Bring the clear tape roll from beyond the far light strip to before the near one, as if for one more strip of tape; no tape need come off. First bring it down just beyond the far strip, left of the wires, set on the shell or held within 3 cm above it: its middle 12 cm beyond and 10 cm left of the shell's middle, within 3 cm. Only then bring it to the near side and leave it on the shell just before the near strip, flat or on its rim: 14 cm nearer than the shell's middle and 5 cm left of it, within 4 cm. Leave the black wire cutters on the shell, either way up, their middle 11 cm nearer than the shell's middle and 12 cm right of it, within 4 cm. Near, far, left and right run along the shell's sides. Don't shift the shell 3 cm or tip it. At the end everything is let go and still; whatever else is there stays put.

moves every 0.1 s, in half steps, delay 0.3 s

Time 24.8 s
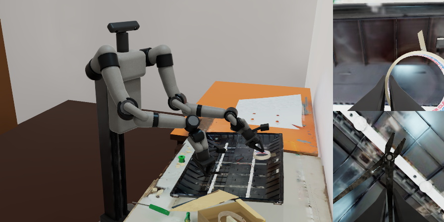C520 R546696584520597510544501410009e458616587 L623690632566572479471499404005e514634666

hold
hold
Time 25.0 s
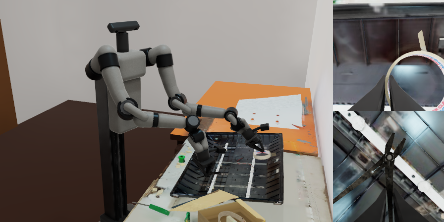C520 R546696584520597510544500410009e458617588 L623690632566572480471499404005e514634666

hold
R500500500500498500514 L484478503
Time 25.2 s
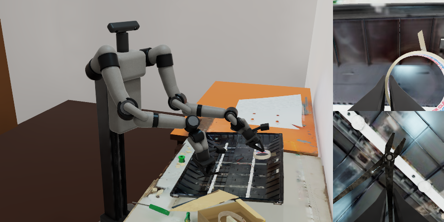C520 R546696584520597510544500410009e458617588 L623690632566572480471499404005e514634666

R500500500500498500514 L468458507
R500500500500500500511 L438458502500510503495
L406480493499522511495
R496464498 L380508500502532517495
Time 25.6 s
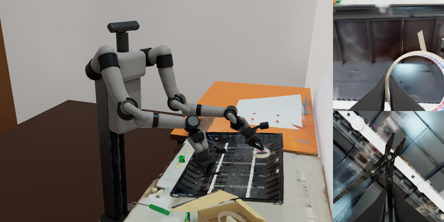C520 R546696584521597510544500410020e458617588 L622685635567571481473500404005e511637667

R496428496 L372522512506536519495
R477406465 L366526509506538519495
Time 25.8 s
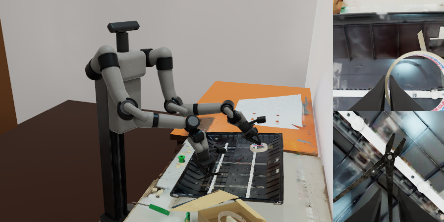C520 R546696584521597510544500410021e458617587 L613681633563573475466497406005e506642671

R453408432 L365524504504538520495
R434440417 L374518505503536519495
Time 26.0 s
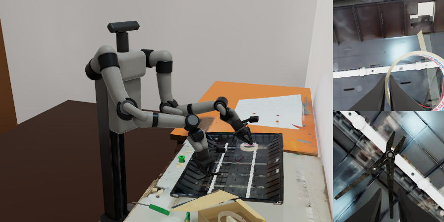C520 R545691583521597510543500410021e456615585 L601681634556577469455497411005e500647679

R436462421 L378518504503536519495
R463484464 L396528503503530516495
